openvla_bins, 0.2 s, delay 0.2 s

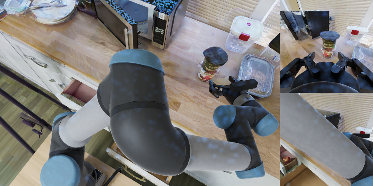R 352 -56 868, -19 -57 80, 98 -19 10, 85. Camera 879, 0 -46 -89

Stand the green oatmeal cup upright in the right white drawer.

129 125 131 128 126 126 255
